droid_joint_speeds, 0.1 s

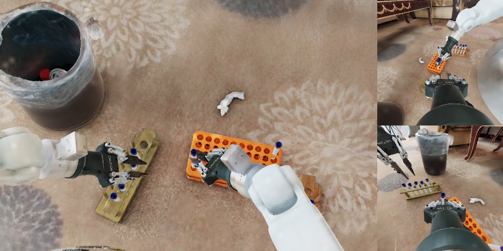R joints -43 74 -19 70 2 -19 -30, 439 88 118, 27 65 -71, 93 -38 0, 12. L joints 23 -19 59 -101 -43 -1 11, 350 176 209, 34 -62 -71, -88 -47 -1, 25. Camera 87 -15 1212, 36 12 -92, 31 -95 0

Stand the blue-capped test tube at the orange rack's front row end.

[0.01, 0.06, -0.02, -0.23, -0.01, 0.17, 0.02, 1.00, 0.00, 0.00, 0.00, 0.00, 0.00, 0.00, 0.00, 0.74]
